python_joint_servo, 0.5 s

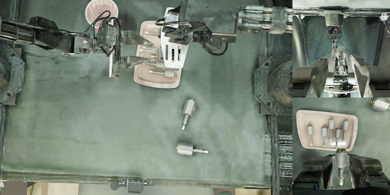R joints -7 3 8 2 71 173, 44 -67 176, -1 14 -99, -100 0 1, 21. L joints 8 8 44 12 -45 -8, 44 -31 175, 1 -99 -14, 100 1 -1, 34. Camera -225 -29 930, 19 0 -98, 4 -100 0
right.servo_j([-0.127, 0.059, 0.134, 0.036, 1.239, 3.016])
right.gripper.move(0.021)
left.servo_j([0.148, 0.134, 0.767, 0.201, -0.786, -0.139])
left.gripper.move(0.034)

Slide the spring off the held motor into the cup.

right.servo_j([-0.127, 0.059, 0.134, 0.037, 1.239, 3.016])
right.gripper.move(0.009)
left.servo_j([0.148, 0.132, 0.766, 0.204, -0.782, -0.140])
left.gripper.move(0.003)
